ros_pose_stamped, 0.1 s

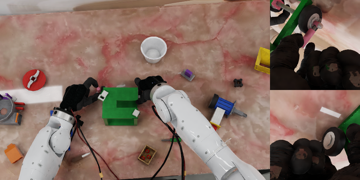R 497 -88 20, -11 52 -85, -97 11 20, 58, tips -5 -110 204, -3 -185 203, 8 -122 129, 21 -120 123, 32 -118 111. L 513 77 68, 19 -95 -24, 98 19 3, 18, tips -4 127 186, -6 161 189, -1 122 126, 9 123 120, 18 125 100. Camera 79 -20 1214, 34 -3 -94, -9 -100 0
right_pose: {position: {x: 0.4967, y: -0.0880, z: 0.0204}, orientation: {x: -0.620, y: 0.735, z: 0.243, w: 0.128}}
right_gripper: {position: 0.0579}
right_thumb: {thumb_x: -0.0053, thumb_y: -0.1102, thumb_z: 0.2044}
right_index: {index_x: -0.0035, index_y: -0.1850, index_z: 0.2033}
right_middle: {middle_x: 0.0082, middle_y: -0.1217, middle_z: 0.1294}
right_ring: {ring_x: 0.0212, ring_y: -0.1203, ring_z: 0.1232}
right_little: {little_x: 0.0315, little_y: -0.1179, little_z: 0.1112}
left_pose: {position: {x: 0.5135, y: 0.0773, z: 0.0684}, orientation: {x: 0.509, y: 0.602, z: -0.381, w: 0.484}}
left_gripper: {position: 0.0178}
left_thumb: {thumb_x: -0.0037, thumb_y: 0.1267, thumb_z: 0.1864}
left_index: {index_x: -0.0062, index_y: 0.1607, index_z: 0.1886}
left_middle: {middle_x: -0.0008, middle_y: 0.1218, middle_z: 0.1255}
left_ring: {ring_x: 0.0088, ring_y: 0.1228, ring_z: 0.1197}
left_little: {little_x: 0.0178, little_y: 0.1246, little_z: 0.1004}

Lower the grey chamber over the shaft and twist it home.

right_pose: {position: {x: 0.4979, y: -0.1001, z: 0.0303}, orientation: {x: -0.620, y: 0.735, z: 0.243, w: 0.127}}
right_gripper: {position: 0.0625}
right_thumb: {thumb_x: -0.0066, thumb_y: -0.1091, thumb_z: 0.2046}
right_index: {index_x: -0.0045, index_y: -0.1864, index_z: 0.2035}
left_pose: {position: {x: 0.5123, y: 0.0846, z: 0.0751}, orientation: {x: 0.508, y: 0.601, z: -0.380, w: 0.486}}
left_gripper: {position: 0.0233}
left_thumb: {thumb_x: -0.0048, thumb_y: 0.1256, thumb_z: 0.1870}
left_index: {index_x: -0.0068, index_y: 0.1619, index_z: 0.1892}
